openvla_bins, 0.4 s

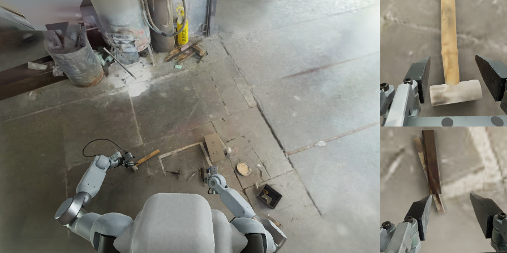R 125 378 1369, -8 21 97, 100 4 8, 47. L -398 249 1416, 47 9 88, 55 74 -37, 52. Camera 1462, -1 -44 -90

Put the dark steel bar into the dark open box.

115 123 137 121 135 117 116 128 128 128 128 128 128 132
